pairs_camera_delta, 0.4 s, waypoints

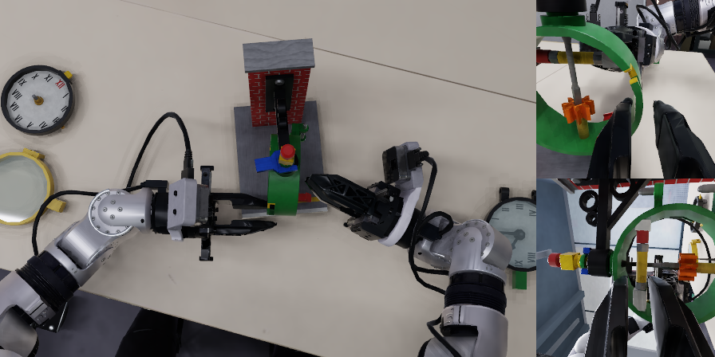R 57 4 744, -89 -44 -14, -23 17 96, 15. L -1 43 761, 100 2 1, -1 98 -20, 15. Camera 848, 0 -20 -98

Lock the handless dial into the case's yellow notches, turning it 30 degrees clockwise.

R: position x=+8 y=+40 z=-2 rotation rx=+29.6 ry=+12.8 rz=-5.5 grip=-1 | L: position x=-70 y=-29 z=+6 rotation rx=+8.7 ry=-17.4 rz=+7.7 grip=+8
